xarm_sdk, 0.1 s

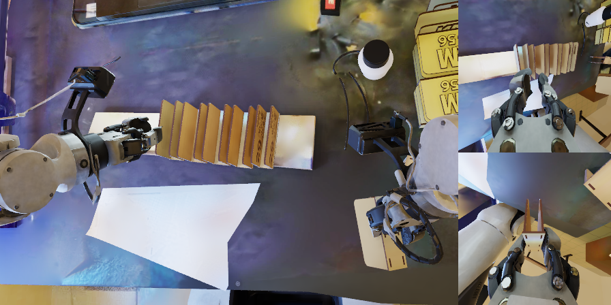R 220 -238 141, -31 36 -88, 16 -89 -42, 29. L 375 117 150, 35 -40 -84, -18 -91 36, 12. Camera 235 -201 859, 14 25 -96, -1 -97 -26
right.set_servo_cartesian([219.7, -238.3, 141.4, -154.6, 12.4, 16.1])
right.set_gripper_position(202)
left.set_servo_cartesian([374.8, 117.1, 150.2, 156.9, -23.3, -1.7])
left.set_gripper_position(87)

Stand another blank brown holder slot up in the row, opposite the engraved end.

right.set_servo_cartesian([242.2, -198.6, 165.4, -140.9, 8.6, 15.2])
right.set_gripper_position(0)
left.set_servo_cartesian([366.1, 106.2, 169.3, 141.5, -19.2, 2.3])
left.set_gripper_position(90)
